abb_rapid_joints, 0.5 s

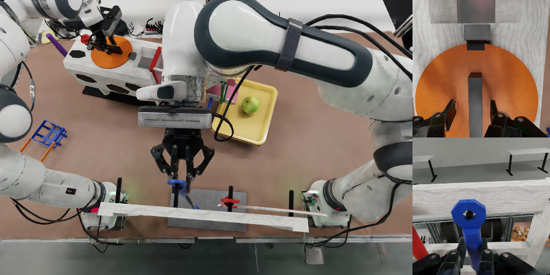R joints 43 14 30 -75 54 77 -93, -29 72 593, -88 6 -48, 7 100 -1, 21. L joints -10 5 0 -100 -3 109 97, 590 434 352, 0 0 -100, -97 25 0, 46. Camera -85 10 1040, 35 2 -94, 0 -100 -2
T_ROB_R: MoveAbsJ [43.2,14.0,30.4,-74.9,53.9,76.8,-92.9], vmax, fine, tool0;
T_ROB_R: g_MoveTo 20.6;
T_ROB_L: MoveAbsJ [-10.4,5.2,0.2,-100.4,-2.8,108.6,96.8], vmax, fine, tool0;
T_ROB_L: g_MoveTo 45.7;

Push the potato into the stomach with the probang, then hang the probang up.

T_ROB_R: MoveAbsJ [43.6,11.6,30.9,-78.6,54.5,79.6,-93.7], vmax, fine, tool0;
T_ROB_R: g_MoveTo 0.0;
